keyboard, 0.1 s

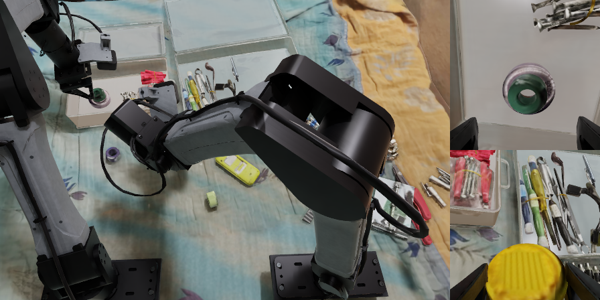R -95 536 383, 4 59 80, 97 -22 12, 55. L -333 548 506, 8 99 13, 28 10 -96, 73. Camera 638, 1 87 50, 100 -2 0

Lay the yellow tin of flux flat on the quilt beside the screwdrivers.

R> a1 f8 s1 i1 j1 x40 L> s1
